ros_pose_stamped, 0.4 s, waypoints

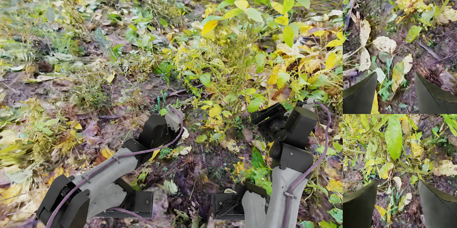R 245 -261 361, 87 -7 -48, -39 -69 -61, 57. L 254 35 228, 65 -57 -51, -66 -75 -1, 51. Camera -133 31 981, 54 3 -84, 2 -100 -2
right_pose: {position: {x: 0.2453, y: -0.2609, z: 0.3607}, orientation: {x: -0.785, y: 0.355, z: -0.478, w: 0.171}}
right_gripper: {position: 0.0568}
left_pose: {position: {x: 0.2538, y: 0.0352, z: 0.2280}, orientation: {x: 0.811, y: -0.309, z: 0.465, w: 0.174}}
left_gripper: {position: 0.0505}

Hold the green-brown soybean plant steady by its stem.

right_pose: {position: {x: 0.2516, y: -0.2569, z: 0.3420}, orientation: {x: -0.613, y: 0.465, z: -0.548, w: 0.327}}
right_gripper: {position: 0.0557}
left_pose: {position: {x: 0.2563, y: -0.0786, z: 0.1295}, orientation: {x: 0.712, y: -0.381, z: 0.520, w: 0.279}}
left_gripper: {position: 0.0496}
